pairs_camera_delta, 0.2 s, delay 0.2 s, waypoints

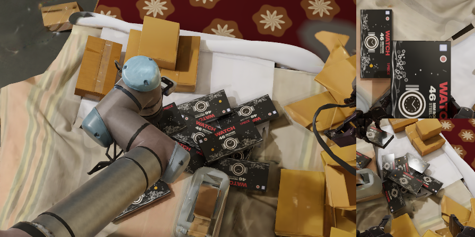R 352 2 937, -30 15 94, 59 -75 31, 87. L -72 29 1137, 1 39 92, -43 -83 36, 81. Camera 1271, 0 -38 -92

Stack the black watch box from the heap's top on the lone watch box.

R: position x=-1 y=+0 z=+0 rotation rx=+0.0 ry=+0.0 rz=+0.1 grip=+1 | L: position x=-13 y=-3 z=-10 rotation rx=+0.2 ry=-0.5 rz=-0.4 grip=-40
